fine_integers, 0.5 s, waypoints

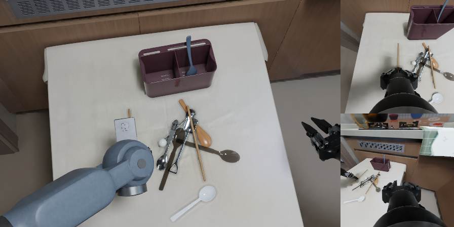R 399 -296 176, 73 23 -64, 30 -95 -1, 22. L 422 108 14, 31 0 -95, 0 -100 1, 5. Camera 106 60 1154, 34 -5 -94, -14 -99 0
39904,-29628,17648,-26988,-4067,-12629,2240,42184,10824,1358,30989,66,4851,472

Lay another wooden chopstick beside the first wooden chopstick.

39896,-29625,17644,-26972,-4061,-12632,2236,42317,10637,1706,30961,52,4872,2242
